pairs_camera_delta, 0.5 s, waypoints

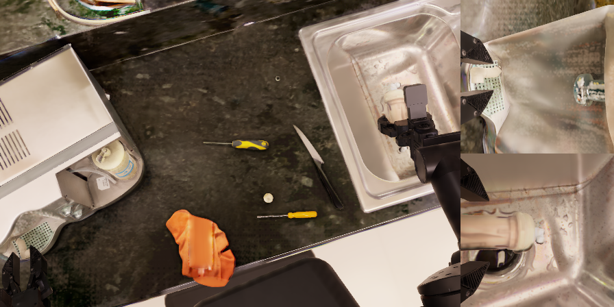R 455 -97 1319, 9 -32 94, 98 -14 -14, 78. L -442 220 1056, -30 -63 72, 93 -36 8, 35. Camera 1148, 0 -21 -98

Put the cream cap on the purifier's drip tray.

R: position x=-2 y=+1 z=-106 rotation rx=+0.0 ry=+0.1 rz=-0.1 grip=+1 | L: position x=+68 y=+2 z=-32 rotation rx=-0.5 ry=+1.3 rz=+5.8 grip=+1
